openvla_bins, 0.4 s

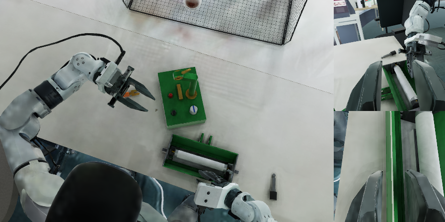R 89 174 832, -59 -29 76, 28 -95 -15, 22. L -45 -18 707, 85 51 -15, -53 84 -13, 26. Camera 889, -1 -28 -96

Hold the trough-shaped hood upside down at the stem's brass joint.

123 125 135 128 128 128 65 128 128 128 128 128 128 83
